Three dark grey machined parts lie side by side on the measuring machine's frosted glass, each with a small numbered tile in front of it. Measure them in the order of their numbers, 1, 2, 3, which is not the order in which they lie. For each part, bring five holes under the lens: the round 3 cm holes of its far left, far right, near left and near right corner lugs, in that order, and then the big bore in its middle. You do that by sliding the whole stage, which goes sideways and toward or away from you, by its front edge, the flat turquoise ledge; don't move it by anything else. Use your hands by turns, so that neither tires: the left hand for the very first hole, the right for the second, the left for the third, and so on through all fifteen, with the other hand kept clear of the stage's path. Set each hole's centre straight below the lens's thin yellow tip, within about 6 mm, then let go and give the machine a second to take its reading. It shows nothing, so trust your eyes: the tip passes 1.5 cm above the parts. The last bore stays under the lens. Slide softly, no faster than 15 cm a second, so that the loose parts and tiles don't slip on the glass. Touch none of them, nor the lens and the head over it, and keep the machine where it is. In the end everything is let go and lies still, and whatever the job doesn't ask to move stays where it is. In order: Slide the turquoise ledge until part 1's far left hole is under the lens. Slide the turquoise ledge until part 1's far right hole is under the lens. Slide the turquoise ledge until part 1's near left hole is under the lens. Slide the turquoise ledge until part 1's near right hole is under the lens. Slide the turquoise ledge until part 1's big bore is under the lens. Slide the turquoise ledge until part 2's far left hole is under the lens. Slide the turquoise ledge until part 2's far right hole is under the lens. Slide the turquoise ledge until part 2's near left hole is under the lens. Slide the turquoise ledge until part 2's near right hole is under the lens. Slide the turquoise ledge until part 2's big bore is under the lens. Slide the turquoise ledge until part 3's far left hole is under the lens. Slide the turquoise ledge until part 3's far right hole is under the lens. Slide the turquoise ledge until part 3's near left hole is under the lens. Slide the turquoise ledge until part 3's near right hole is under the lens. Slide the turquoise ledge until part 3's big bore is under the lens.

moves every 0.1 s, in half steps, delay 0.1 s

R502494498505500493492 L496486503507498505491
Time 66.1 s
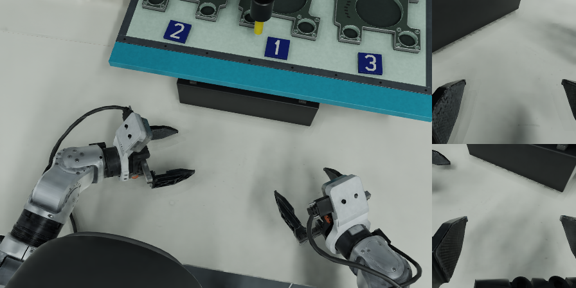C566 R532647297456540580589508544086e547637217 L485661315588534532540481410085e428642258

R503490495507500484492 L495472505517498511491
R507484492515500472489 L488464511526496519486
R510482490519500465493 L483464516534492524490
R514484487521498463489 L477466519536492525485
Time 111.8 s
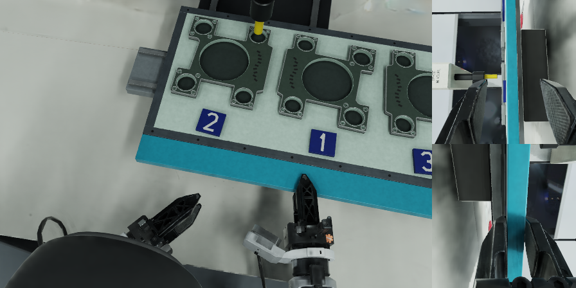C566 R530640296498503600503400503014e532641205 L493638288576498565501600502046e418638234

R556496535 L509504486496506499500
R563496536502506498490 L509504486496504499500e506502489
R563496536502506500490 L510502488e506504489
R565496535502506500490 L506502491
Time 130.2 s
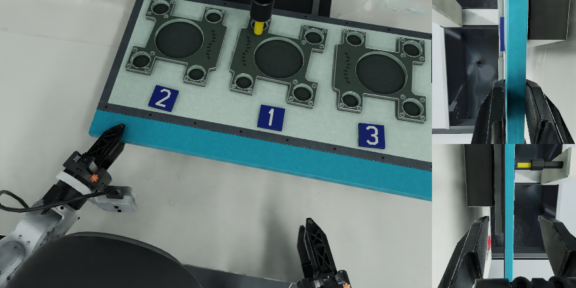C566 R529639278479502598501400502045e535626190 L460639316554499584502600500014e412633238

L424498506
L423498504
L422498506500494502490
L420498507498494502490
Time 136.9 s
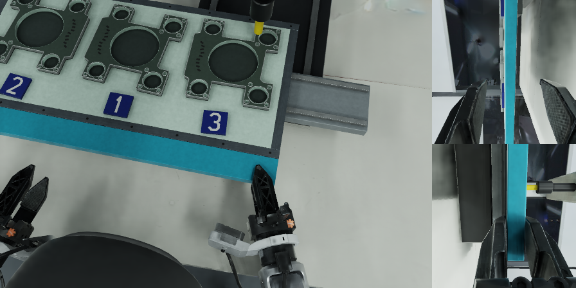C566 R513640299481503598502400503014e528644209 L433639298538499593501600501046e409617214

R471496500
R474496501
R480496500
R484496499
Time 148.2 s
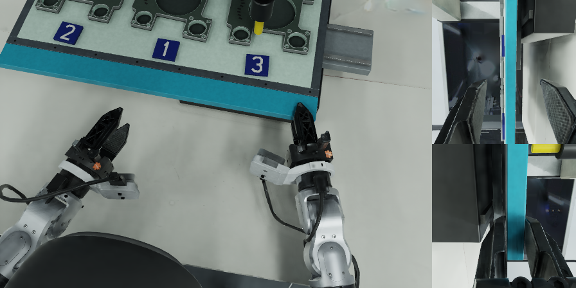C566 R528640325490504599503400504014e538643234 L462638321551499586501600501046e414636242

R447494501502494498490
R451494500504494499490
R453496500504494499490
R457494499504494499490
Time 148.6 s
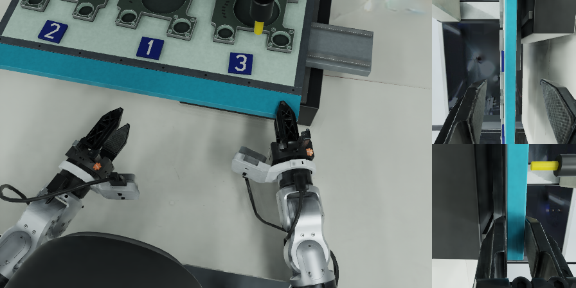C566 R523640326490504599502400504014e535644235 L462638321551499586501600500046e414636242

R459494498502494500490
R461494498502494500490
R463494498504494497490
R463494498504494499490
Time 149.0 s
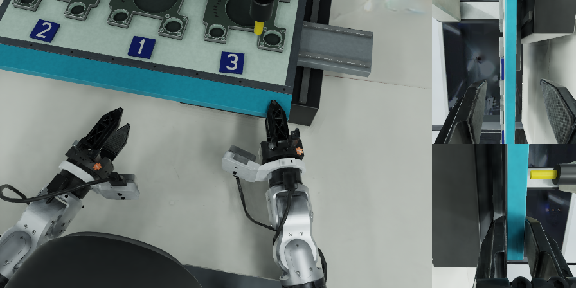C566 R519640326491504599502400504014e533645236 L462638321551499586501600500046e414636242

R465494497504494499490
R467494499502494500490e499500504
R467494499502492500490e499500504
R471494498502492500490
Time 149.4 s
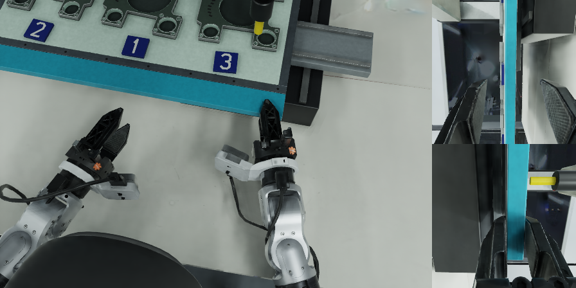C566 R517640326491504599502400504014e532645236 L462638321551499586501600500046e414636242

R475494497504492499490
R475494497504492499490
R475494497504492499490
R475494497504492499490
R475494497504492499490
R479494496504494499490
R481496496502494500490
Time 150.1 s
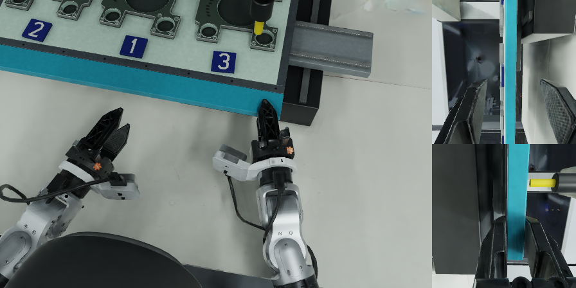C566 R516640326490504599502400504014e532645237 L462638321551499586501600500046e414636242

R485496497
R489496498
R494496499
R498496498
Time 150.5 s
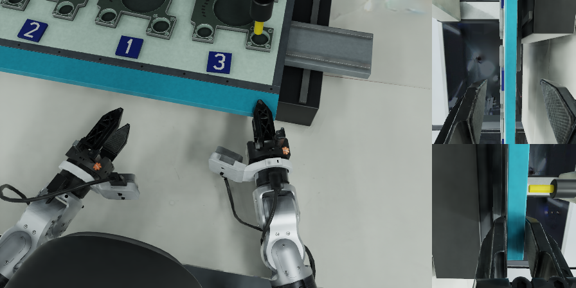C566 R514640326488504599501400504014e532645236 L462638321551499586501600500046e414636242

hold
hold
R502496502
R502496502
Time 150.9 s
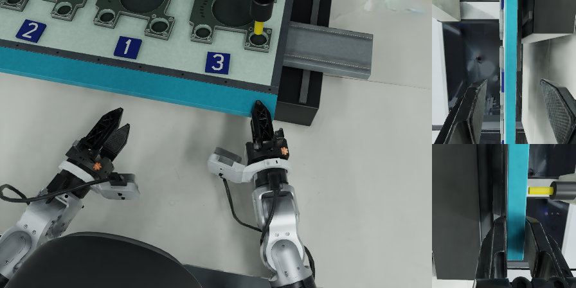C566 R514640325488504599501400504014e532645237 L462638321551499586501600500046e414636242

R502496502
R502496502
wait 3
R502498502502500500532 L501498516
R500498502502500500532 L502498530
R506506491498504502523 L507500552
R516520480492508502505 L507506564
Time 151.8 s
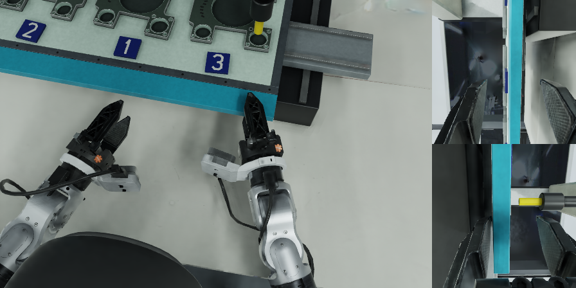C566 R511637325483500599501400500044e532645236 L463637326550497586501600502046e416636246

R509518463494506501500 L506508560
R504514452496506499500 L504512548
R499512437496506499500 L503510532
R497510425 L501506524
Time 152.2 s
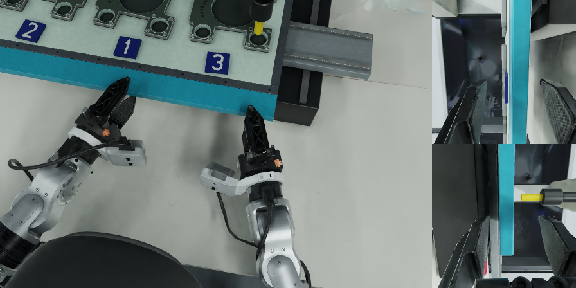C566 R510638317485501599502400501045e531646229 L464638335550498586501600501046e418637254

R494508424 L501502514
R493508430 L502498510
R496508442 L501496506500498500491
R498510449 L501496504500498500491
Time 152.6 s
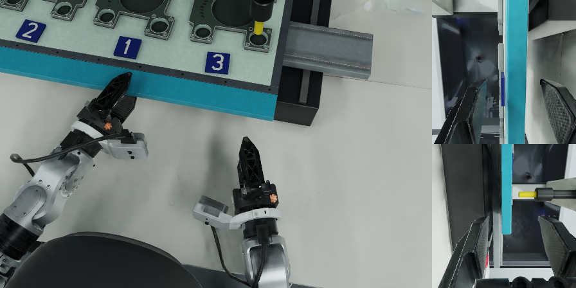C566 R508638305485501599501400501045e530646218 L464639337550500586501600500043e419637256

R498510462 L500496502500500500465
R499512467 L502494502502500500469
R501514475 L502494502502500500483
R503516477494502501500 L500496502500500500494
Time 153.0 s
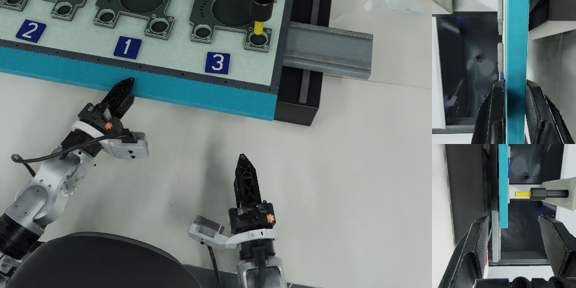C566 R507638299485500599501400500045e530645212 L464639337550499587501600500014e419637256

R504516481494502501500 L507496492500500500494
R505516483494504501500 L511496485500500500494
R503516487494504501500 L519496472
R504518491494504499500 L526498460
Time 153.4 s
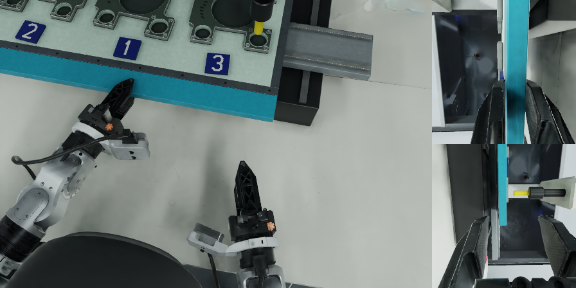C566 R507637297485499599501400500045e530644210 L464639336547500588501600499014e419638254

R505518495494502499500 L535496452
R507518494492502502500 L539496451502506500490
R507520494492504502500 L531496463502506500490
R505518495492504502500 L528496468502506500490
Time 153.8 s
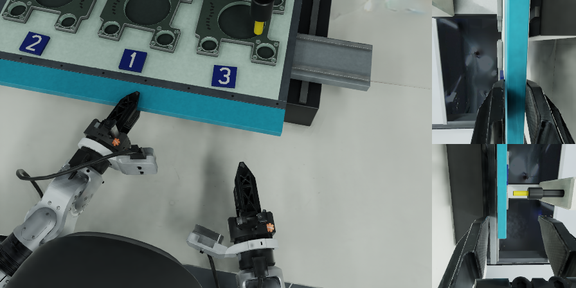C566 R507638297485500599501400500045e530644209 L467639329547500588501600499014e420640250

R504516497494502501500 L526496470502506500490
R502512498 L526498470502506500490
R502508498 L525496474502506500490
L523496475502506500490
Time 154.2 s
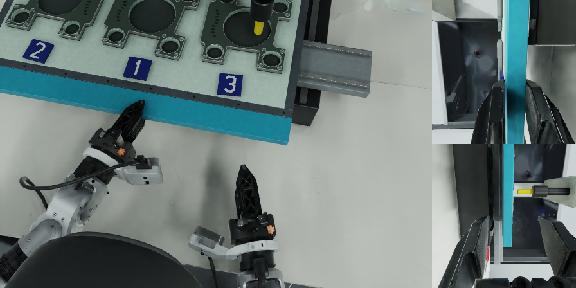C566 R508639297486502599501400502045e529643209 L469639326547500588501600499014e421640248

L522496477502506500490
L520496477502508500490
L520496479502508500490
L520496479502506500490
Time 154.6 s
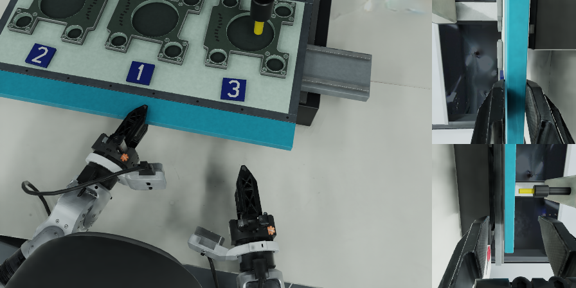C566 R508639297486502599502400502045e529643209 L470639324547500588501600499014e421641247

L522498479502506500490
L521498481502506500490
L516496487502506500490
L514496489502508500490
